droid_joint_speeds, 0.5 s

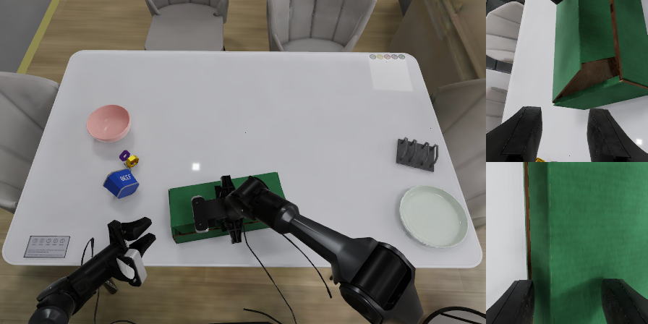R joints 48 106 -82 2 49 -56, 297 34 103, 20 28 -94, 95 17 26, 45. L joints 23 68 -9 80 -56 30, 247 211 127, 73 -56 -39, -51 -7 -86, 29. Camera -3 -5 896, 49 -1 -87, -1 -100 1

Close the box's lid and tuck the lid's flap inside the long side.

[0.00, -0.01, 0.01, 0.00, 0.00, 0.00, 0.50, 0.00, 0.00, 0.00, 0.00, 0.00, 0.00, 0.64]
